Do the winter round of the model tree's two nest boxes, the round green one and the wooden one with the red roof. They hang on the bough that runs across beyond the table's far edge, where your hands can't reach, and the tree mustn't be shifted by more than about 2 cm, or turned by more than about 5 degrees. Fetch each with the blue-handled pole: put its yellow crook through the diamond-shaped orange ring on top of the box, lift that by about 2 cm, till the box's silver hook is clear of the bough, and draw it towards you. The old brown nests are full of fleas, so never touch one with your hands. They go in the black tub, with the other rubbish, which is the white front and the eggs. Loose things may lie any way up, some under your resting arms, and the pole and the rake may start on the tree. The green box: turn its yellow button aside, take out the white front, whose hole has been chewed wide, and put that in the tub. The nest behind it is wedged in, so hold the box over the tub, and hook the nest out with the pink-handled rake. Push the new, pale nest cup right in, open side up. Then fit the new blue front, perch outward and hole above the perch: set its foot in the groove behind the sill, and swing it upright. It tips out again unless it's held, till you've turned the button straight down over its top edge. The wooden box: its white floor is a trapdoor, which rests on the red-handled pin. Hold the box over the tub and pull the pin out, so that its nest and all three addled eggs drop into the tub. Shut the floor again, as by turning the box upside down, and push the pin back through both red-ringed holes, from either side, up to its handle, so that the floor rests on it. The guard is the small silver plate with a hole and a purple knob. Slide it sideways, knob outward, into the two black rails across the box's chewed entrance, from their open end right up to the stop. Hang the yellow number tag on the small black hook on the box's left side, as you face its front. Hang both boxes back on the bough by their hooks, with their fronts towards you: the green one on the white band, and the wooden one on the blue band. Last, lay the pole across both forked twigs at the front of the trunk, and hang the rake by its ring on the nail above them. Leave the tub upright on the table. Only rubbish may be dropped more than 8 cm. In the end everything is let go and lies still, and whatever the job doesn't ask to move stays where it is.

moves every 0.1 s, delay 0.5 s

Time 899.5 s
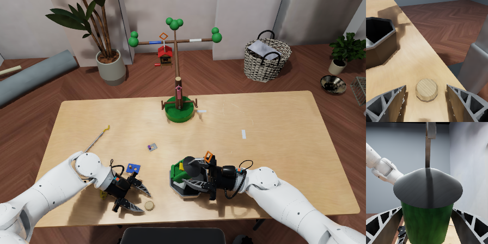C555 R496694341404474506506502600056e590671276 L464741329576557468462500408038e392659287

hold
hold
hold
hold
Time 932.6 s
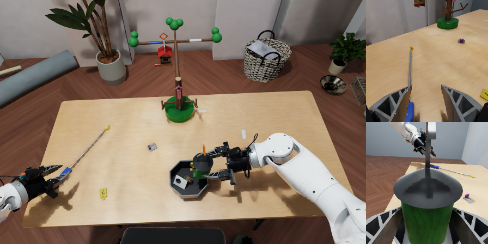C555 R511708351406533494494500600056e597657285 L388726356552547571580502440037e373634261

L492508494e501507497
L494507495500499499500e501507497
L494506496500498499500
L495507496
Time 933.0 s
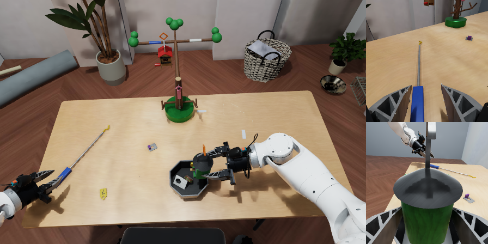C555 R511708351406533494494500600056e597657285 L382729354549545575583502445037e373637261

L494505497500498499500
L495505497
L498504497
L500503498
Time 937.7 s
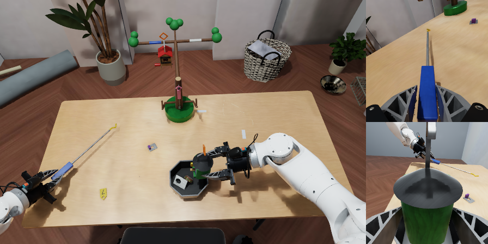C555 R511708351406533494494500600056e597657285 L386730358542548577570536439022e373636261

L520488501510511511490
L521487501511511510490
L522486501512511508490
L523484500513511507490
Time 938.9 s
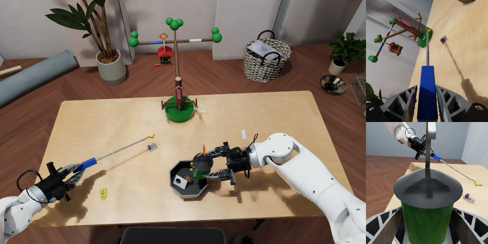C555 R511708351406533494494500600056e597657285 L411715358560529574518586452022e373634259

L521479492517509500490
L520480491516509499490
L519479491516509499490
L519479491517508499490
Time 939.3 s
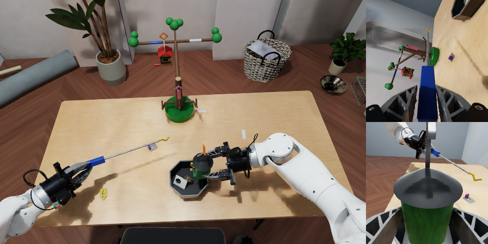C555 R511708351406533494494500600056e597657285 L420707356571515569509595471022e373635260

L519479491517508499490
L519478490517509499490
L519477491518509499490
L511486496510505499490
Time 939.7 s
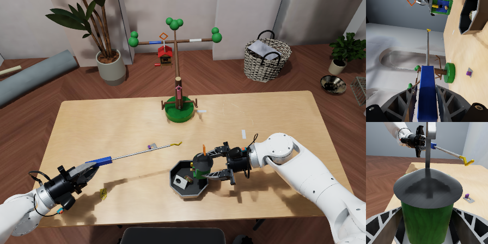C555 R511708351406533494494500600056e597657285 L428697352580498560507600495022e374638262

L503496500e501505498
Le500504496
hold
L502501499
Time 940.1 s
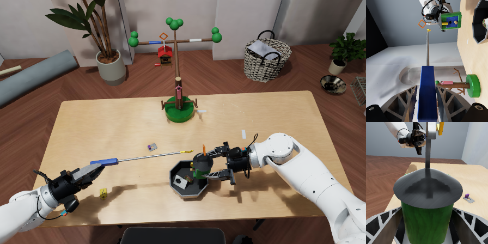C555 R511708351406533494494500600056e597657285 L436688347587482547509598519022e374640263

hold
hold
hold
hold
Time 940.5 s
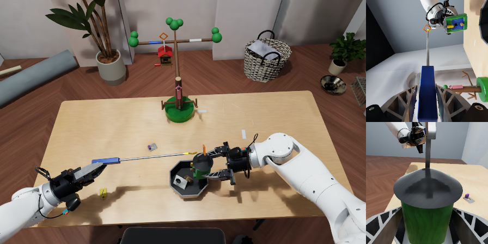C555 R511708351406533494494500600056e597657285 L437687347587481546510597521022e375642263

hold
L503499500
L507499501500499499490
L508498501
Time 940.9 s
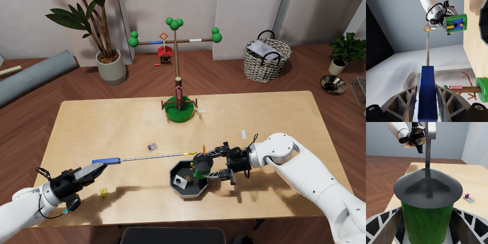C555 R511708351406533494494500600056e597657285 L437687347587481546510597521022e375642263

L508499500500499499490
L507498501
L508499501
L507498501
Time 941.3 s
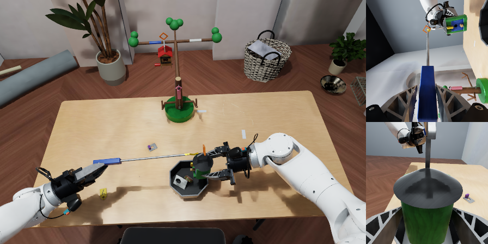C555 R511708351406533494494500600056e597657285 L438687347587481546510597521022e375642263

L507498501
L506497501
L506496501
L506495501
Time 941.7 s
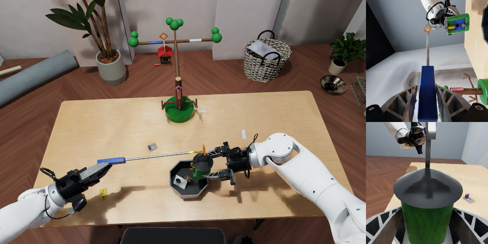C555 R511708351406533494494500600056e597657285 L442687347586480547511597521022e375642263

L506495500
L502492500
L499490501
L498490502
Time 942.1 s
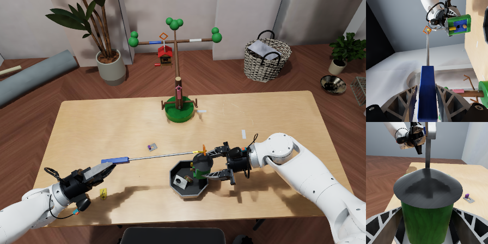C555 R511708351406533494494500600056e597657285 L445686347586480547511597521022e375642263

L498490501
L498493501
L499496501
L499498501
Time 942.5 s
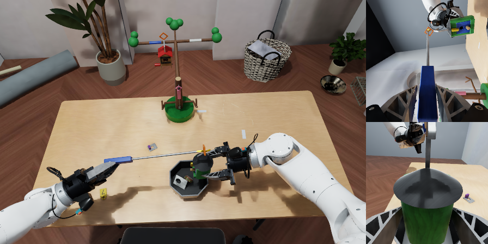C555 R511708351406533494494500600056e597657285 L446684347586480547511597521022e374641263

L499498501
L499497501
L499498500
hold
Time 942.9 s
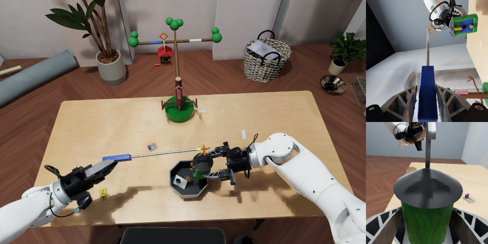C555 R511708351406533494494500600056e597657285 L446682347586480547511597521022e374639262

hold
hold
R500500500500500500519
R500500500500500500519
R500500500500500500516
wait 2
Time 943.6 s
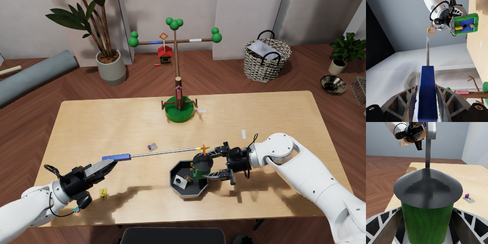C555 R511708351406533494494500600056e597657285 L446682347586480547511597521022e374639262

hold
hold
R515495501
R529490502
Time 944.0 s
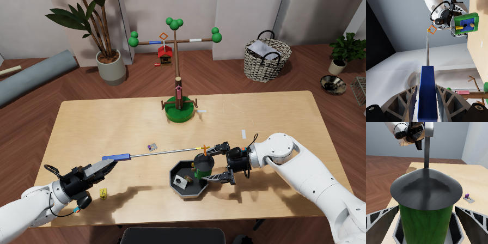C555 R511708351406533494494500600074e597657284 L446681347586480547511597522022e374639262

R529491505
R527491505
R531489504
R528490506
R528490505 L501497505500498500490
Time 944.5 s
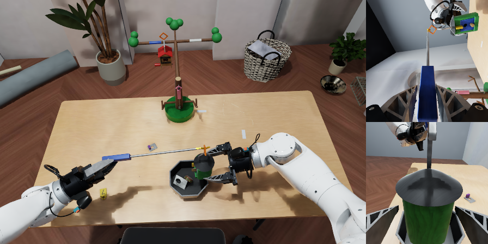C555 R518706350406533494493500600074e599656283 L446681347586480547511597521022e374639262

R532489504 L501494510500497500490
R529491505 L502493509
R513495504 L502490512500497499490
R503498501 L504489516500495499490
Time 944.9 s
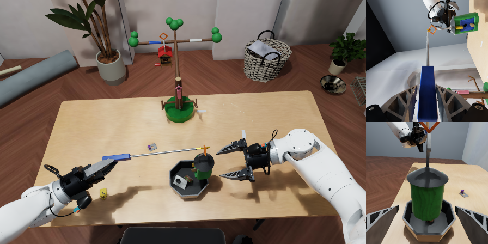C555 R527703351406533494494500600074e601653282 L446681347586480547511597521022e374639262

L507483520500494499490
L507481524500492499490
L509478523500490499490
Re502493503 L511479522500489500490
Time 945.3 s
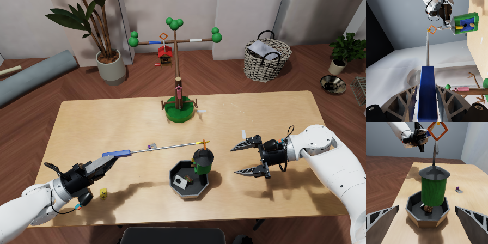C555 R537700352406533494494500600074e603651281 L446680351584481551510597521022e374639262

Re502492503 L514478519500488500490
R501502500 L516477517500487499490
L519476515500487499490
L521475515500487500490
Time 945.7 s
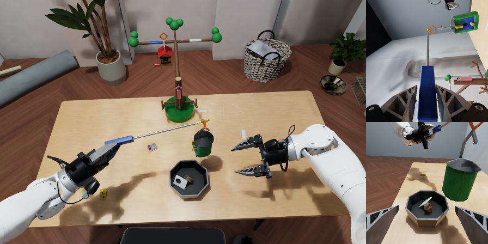C555 R537699352406533494494500600074e603650281 L449674362575482564506598520022e374638263

L523473516499487501490
L524472518498487501490
L524471519498488502490
L524471520497489503490
